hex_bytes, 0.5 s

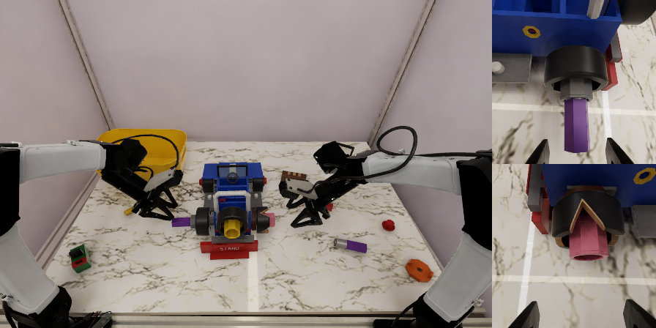R 139 555 433, -68 73 -5, -4 4 100, 66. L -206 544 437, 71 70 -10, 4 -18 -98, 47. Camera 647, 1 65 76, 100 -1 0

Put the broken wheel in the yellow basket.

8097FD87F80A8078084C18008008008008008007D0
